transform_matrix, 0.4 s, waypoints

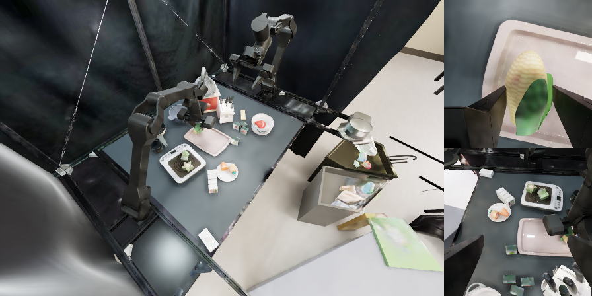R -29 -114 291, -7 78 -63, 100 9 0, 85. L 124 27 47, 4 -13 -99, -96 -27 0, 41. Camera -358 434 676, 38 -48 -79, -78 -63 1
right matrix: -0.052 0.996 -0.069 -0.029 0.623 0.087 0.777 -0.114 0.780 -0.002 -0.626 0.291; gripper: 0.085
left matrix: 0.262 -0.964 0.041 0.124 -0.955 -0.266 -0.132 0.027 0.138 -0.005 -0.990 0.047; gripper: 0.041

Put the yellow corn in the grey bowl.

right matrix: -0.053 0.996 -0.070 -0.030 0.622 0.087 0.778 -0.114 0.782 -0.002 -0.624 0.291
left matrix: 0.410 -0.901 0.139 0.194 -0.863 -0.433 -0.262 0.019 0.296 -0.013 -0.955 0.105; gripper: 0.030
